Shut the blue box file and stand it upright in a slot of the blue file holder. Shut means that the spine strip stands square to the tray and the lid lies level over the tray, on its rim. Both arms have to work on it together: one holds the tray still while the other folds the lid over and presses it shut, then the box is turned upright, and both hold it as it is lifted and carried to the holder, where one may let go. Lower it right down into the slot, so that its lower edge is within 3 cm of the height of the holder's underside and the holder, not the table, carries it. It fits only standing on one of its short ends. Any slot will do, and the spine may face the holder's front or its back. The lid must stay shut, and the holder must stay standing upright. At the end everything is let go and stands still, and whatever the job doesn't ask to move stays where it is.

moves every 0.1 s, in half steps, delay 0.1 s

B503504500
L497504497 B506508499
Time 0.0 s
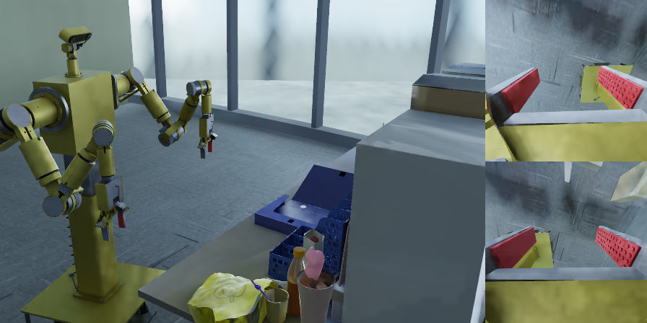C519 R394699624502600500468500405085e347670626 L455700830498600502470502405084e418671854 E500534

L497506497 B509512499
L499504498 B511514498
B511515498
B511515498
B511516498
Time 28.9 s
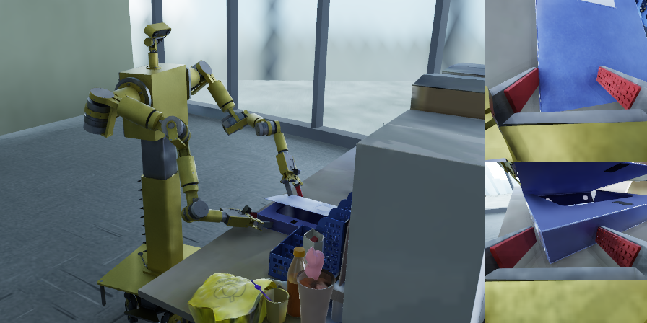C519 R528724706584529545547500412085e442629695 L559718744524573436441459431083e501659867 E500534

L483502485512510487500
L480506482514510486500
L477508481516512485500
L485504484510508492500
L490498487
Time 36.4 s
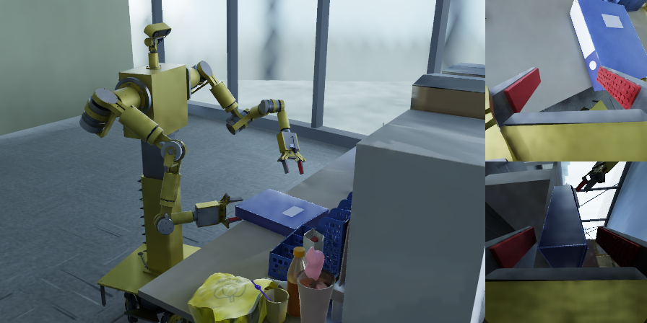C519 R503722730593501537503400495085e437648703 L561705781518577439420475445083e505665893 E500534

R503500501497500499500e498500486 L503500503
Re498502484 L503498503
R503500497499500498500 L503498503
R504500499 L503500503
R502500499497500499500 L503500503
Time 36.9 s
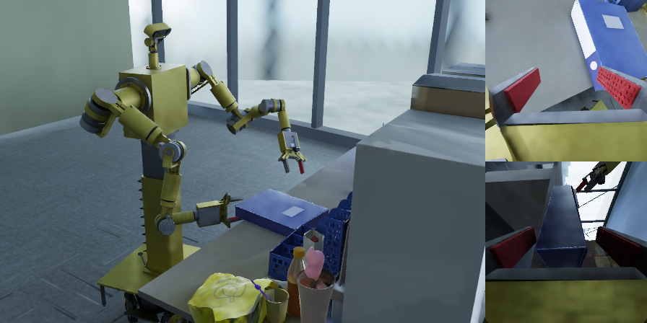C519 R504722731593500537501400496085e437648702 L562705782518577439420475446083e505665894 E500534

R503500501 L504498505
R503500501497500499500 L503498503
L503500503
R502500499 L503500503
hold
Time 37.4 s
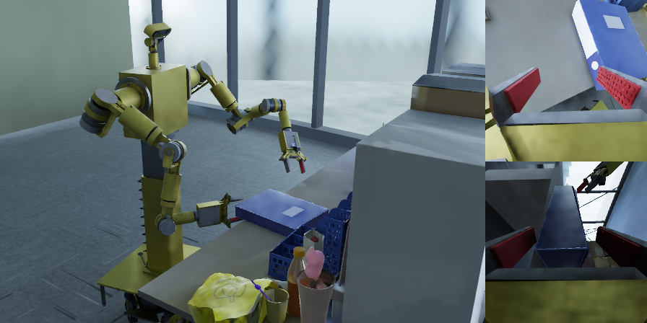C519 R504722731593500538501400498085e437648702 L562705783518577439420475446083e505664894 E500534

hold
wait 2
R505500496497494499485
R510502492497490499485
R506500493499496498460
R501498497499500498468
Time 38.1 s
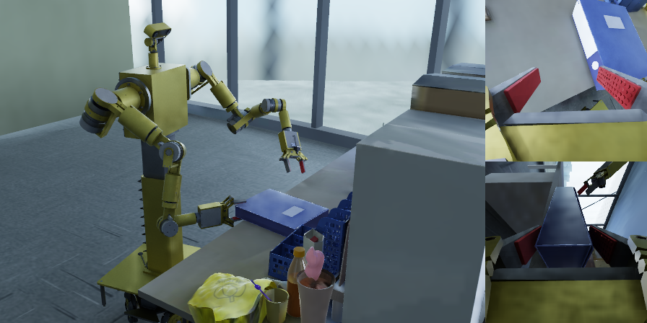C519 R505723730591500541501400499062e437649701 L563705783518577439420475445083e505664894 E500534

R500500500500500500479
R500500500500500500487
R500500500500500500487
R500500500498500501487
R506490500503502501490
R511478500509506501490
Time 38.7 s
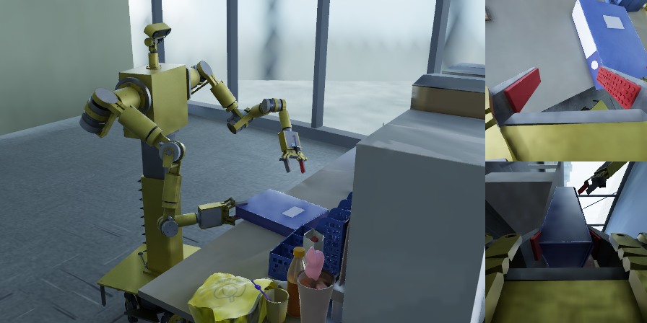C519 R506722730591500540501400498049e437648701 L563705783518577439420475446083e505664894 E500534

R513474501511508500490
R513476501512506502490
R513476499510506503490
R511480500507506501490
R511480500509506501490
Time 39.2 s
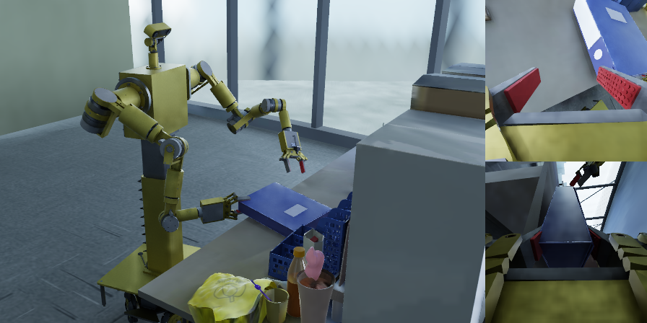C519 R509716730594498535502401489049e439644701 L563705783518577439420475446083e505664894 E500534

R511476500509506501490
R511476500510506503490
R513476499510506503490e508478488
R513474501509506501490e506480487
R512478497509506501490
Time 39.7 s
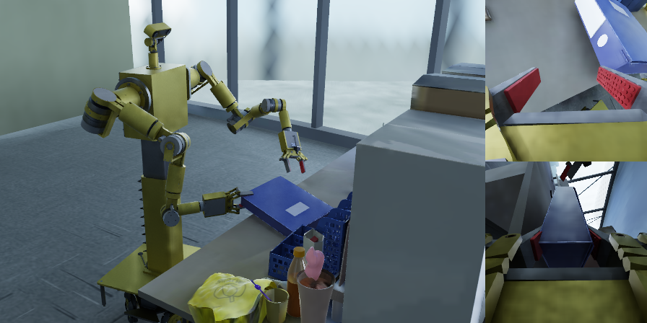C519 R512710730596497528503402479049e441639701 L563705783518577439420475445083e505664894 E500534

R511480500509506501490
R511478500510506503490
R513476501510506503490
R513474499509508501490
R513474499512508502490
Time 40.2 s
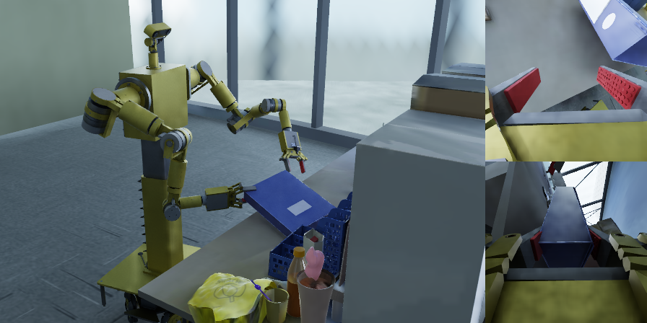C519 R515704730597496523503404471049e443635700 L563705783518577439420475445083e505664894 E500534

R509482501509504501490
R509482501507504501490
R513478501510506503490
R515472500511508500490e504482488
R513474501511508500490e503484486
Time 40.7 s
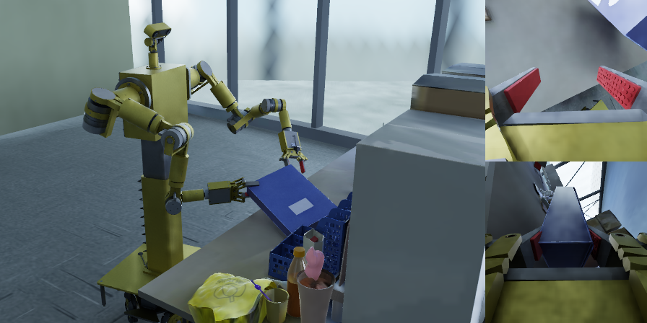C519 R518698730598495517502407462049e444630700 L563705783518577439420475445083e505664894 E500534

R513476499512506502490
R508484499507504501490
R508482499507506501490
R511478500510506503490
R513476501512506502490
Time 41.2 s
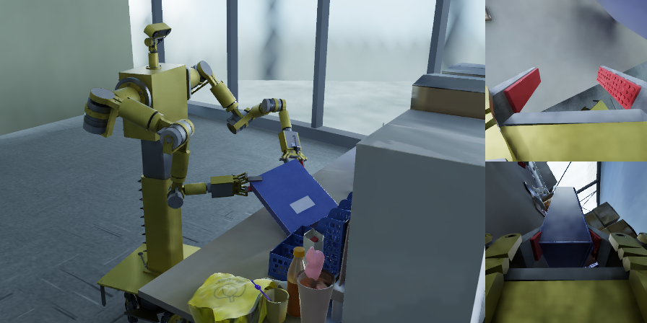C519 R521692730599495510501412453049e445626699 L563705783518577439420475445083e505664894 E500534

R515474500512508502490
R513476501510508503490
R507484501506504500490
R507484501507504501490
R512480502510506503490
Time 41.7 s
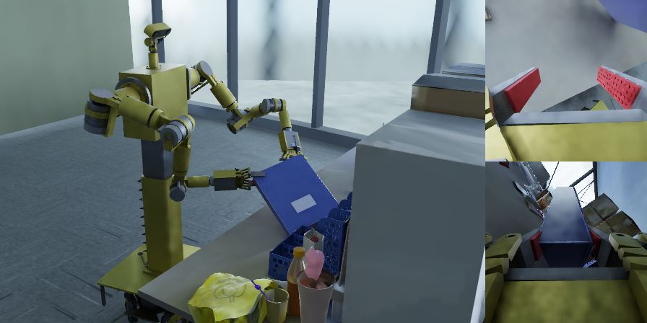C519 R525687729600496503498416446049e446621698 L563705783518577439420475445083e505664894 E500534

R515474500512506502490e500486489
R513476501512508502490e499486487
R513476499511508500490
R513478501512506502490
R515478500512508502490
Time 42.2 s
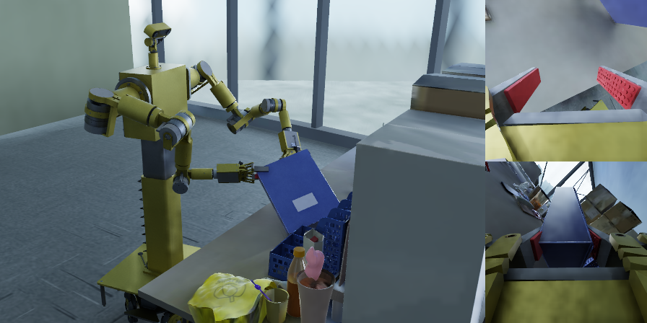C519 R529680730600498496496422437050e446617697 L563705783518577439420475445083e505664894 E500534

R515476500513508501490
R514476503514508503490
R512480502510506503490
R512480502509506501490 L496496491497498497500
R513478501513508501490 L495494483495498493500
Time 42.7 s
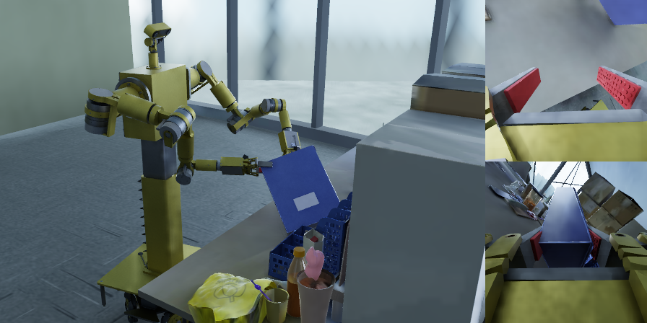C519 R532675729599500488491430429050e446613696 L563704783519576438420475445083e505665894 E500534

R516476502514508503490 L492496480494498491500
R516476502513508501490 L492494480494496491500
R510482503509506501490 L493498488498498494500
R512486502510506503490 L494498485496500495500
R515480500513508501490 L494494479494498491500
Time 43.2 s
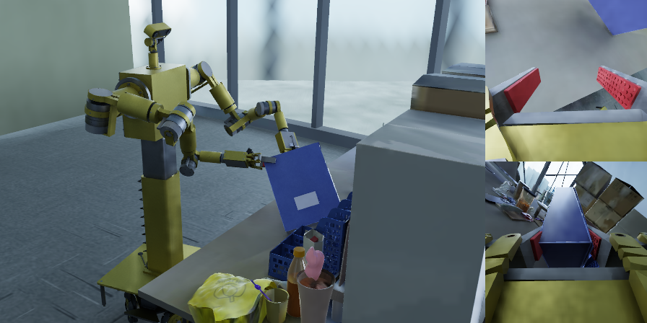C519 R536670729598504481488438422050e447609696 L563703779526572436420479444083e501669894 E500534

R516478502513508501490 L491494478494496491500
R516480502514508503490 L489494478494498491500
R516480502516510502490 L491494478494498490500
R519478503516510502490 L490494476494496490500
R519480503516510502490e500498496 L488496477494496491500
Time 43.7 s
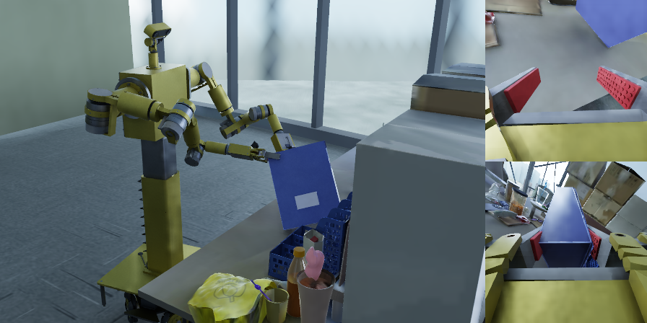C519 R540665729596509474482448417050e447607697 L561701774534566433420483442083e496674893 E500534

R514484503513508501490e500504494 L492496480495498493500
R515484500513508501490 L492494480494498491500
R518484501516508502490 L490492476494498490500
R519484503516510502490 L490494476492498490500
R514488503513508501490 L493496481494498491500e469520487
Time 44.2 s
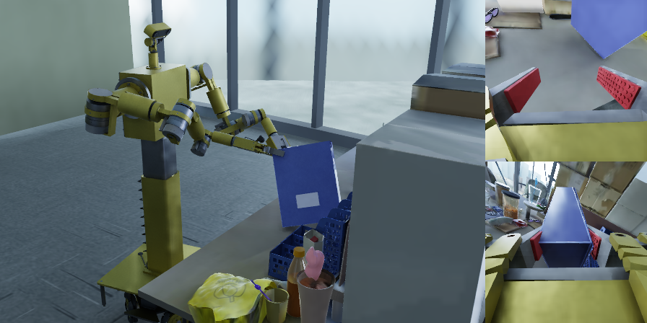C519 R546660729593516465474461412050e447606697 L559698767543557430420487441083e489679889 E500534

R514490503513506501490 L491498482495498493500e467520483
R518488501516510502490 L490494476493496492500
R519488503516510502490 L490494476494496490500
R515492505513506501490 L493496481494498491500
R514494503513508501490 L493496481494498491500
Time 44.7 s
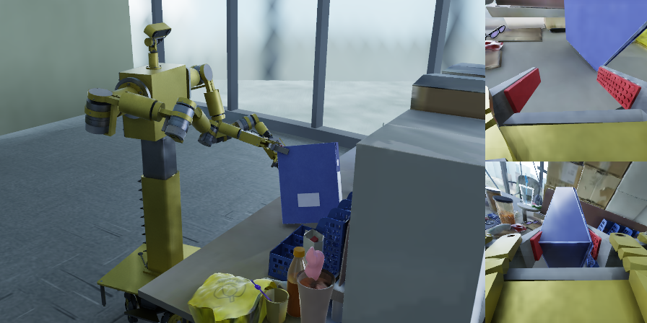C519 R550658729589522461467472410050e448605700 L557696761549549428421491440083e480684885 E500534

R517494504516510502490 L491494478494496491500
R519494505517510504490 L490494474494496491500
R514494503512508502490 L492496480494498491500
R512496504513508501490 L493496481494498491500e486506497
R517500504516508502490 L491494478494498491500e484506493
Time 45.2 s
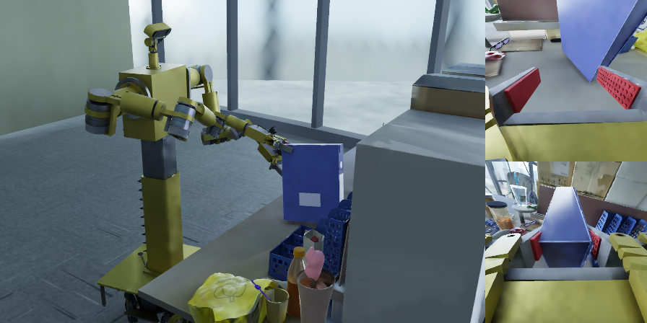C519 R554657728585529456460482410050e448605703 L556694756555541427422494438083e473687882 E500534

R519498505516510502490 L490494476494498490500
R515498505513508501490e500474528 L493496481494496491500
R515500505513506501490e499470529 L493496481495496493500
R518500501515510500490 L490492476494498491500e488502492
R519504503516512502490 L490492474494498490500e491502493
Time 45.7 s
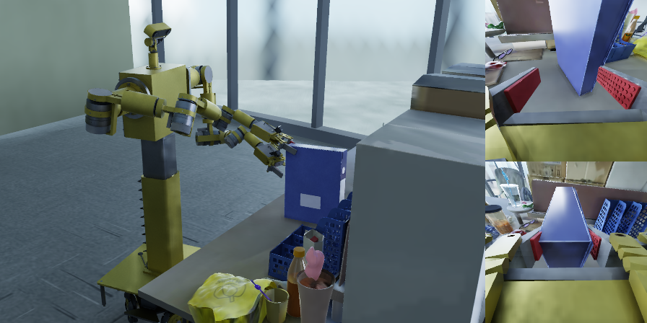C519 R559657728580538453451495413050e448602709 L553692749560531427424496436083e466689878 E500534

R515502505512508502490 L493494481494498491500
R506500504506502500490e498474516 L495500483
Re496468510 L497498476499500498500e512492487
R500494500 L498494473e520490490
R501496502 L497494475499500496500
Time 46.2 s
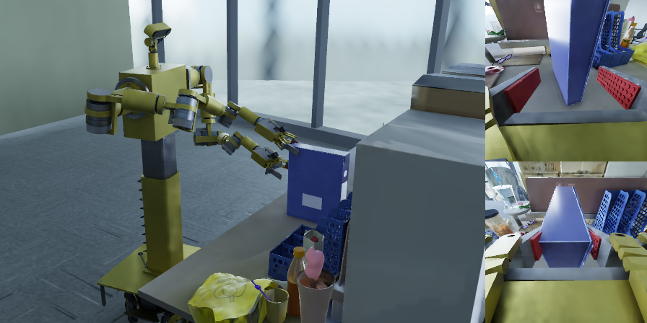C519 R561658728578541452448500415050e448599713 L552691743562526426424499435083e465688874 E500534

L495494476
L496496480e520490492
Re497486508 L497494482499498498500e529488497
Re497484510 L499496487
L504500490
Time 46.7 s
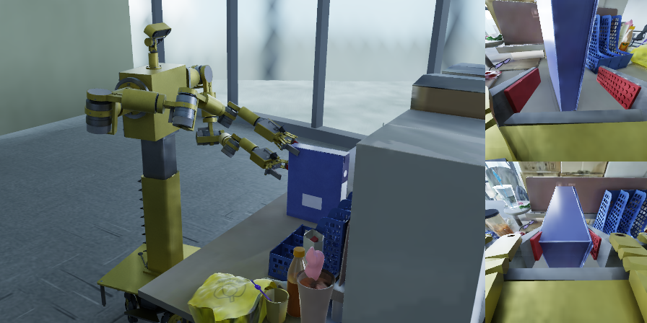C519 R561658728578541452448500415050e448598714 L551690738564524427425499434083e469686871 E500534

L509502490
L509502490e527490502
L507502491e532488504
L508500493
L506502493
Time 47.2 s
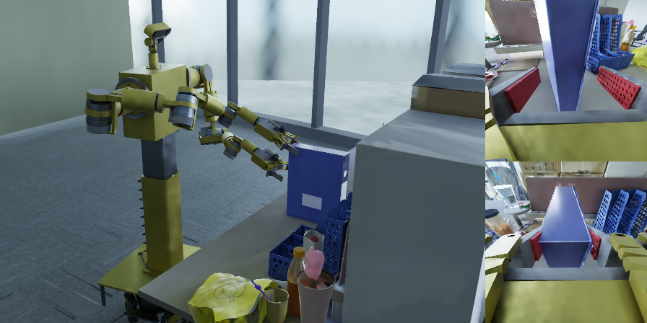C519 R561658728578541452448500415050e448597714 L553690735564524427425499434083e473684871 E500534

L506502493
L506502493
L504500494e518492501
L505500496e521492504
L504500494
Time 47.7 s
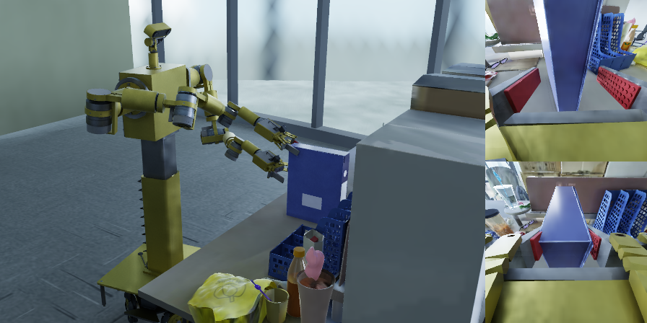C519 R561658728578541452448500415050e448597714 L554690733563524427424499435083e475683870 E500534

L503500497
L503500497
L503500497
L503500497
L503502497
